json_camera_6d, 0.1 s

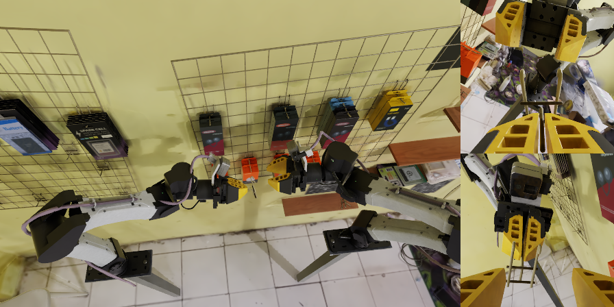R 118 60 771, -99 6 8, 3 -59 81, 49. L 37 102 777, 100 0 9, 9 37 -92, 3. Camera 1144, -2 -52 -85
{"right": {"position": [0.118, 0.060, 0.771], "rotation": [-0.097, -0.804, -0.586, 0.029, -0.591, 0.806], "gripper": 0.049}, "left": {"position": [0.037, 0.102, 0.777], "rotation": [0.036, -0.927, -0.372, 0.085, 0.374, -0.923], "gripper": 0.003}}

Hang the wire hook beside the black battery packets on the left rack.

{"right": {"position": [0.176, 0.077, 0.800], "rotation": [-0.176, -0.899, -0.401, 0.136, -0.426, 0.894], "gripper": 0.050}, "left": {"position": [0.012, 0.103, 0.776], "rotation": [0.043, -0.927, -0.372, 0.086, 0.375, -0.923], "gripper": 0.000}}
